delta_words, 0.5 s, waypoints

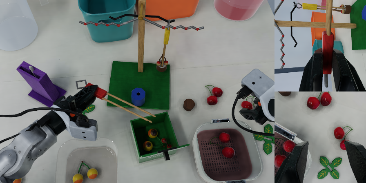R 287 563 246, -11 90 42, 78 -18 60, 50. L -100 500 257, 63 19 75, -6 98 -19, 12. Camera 682, 0 89 45, 100 0 0

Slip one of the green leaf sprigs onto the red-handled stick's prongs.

R right 37 up 1 near 18 tipaway 7 cw 21 tipleft 7 close 4 L left 13 down 17 near 6 tipnear 17 cw 4 tipright 17 close 12
